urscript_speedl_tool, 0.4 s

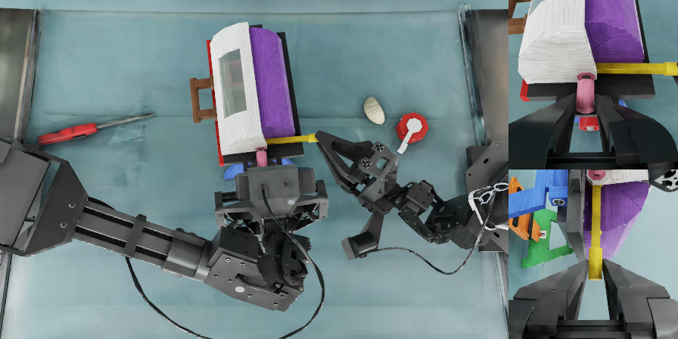R 107 644 215, -79 1 61, -2 -100 0, 11. L 14 640 176, -9 52 85, 99 0 11, 14. Camera 783, 0 97 26, 100 0 0

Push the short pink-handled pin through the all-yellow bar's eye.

speedl(in_tool([0.000, 0.000, 0.000, 0.00, -0.01, 0.00]), a=5) # right
rq_move(137) # right
speedl(in_tool([0.002, 0.001, 0.000, 0.01, 0.00, 0.00]), a=5) # left
rq_move(255) # left
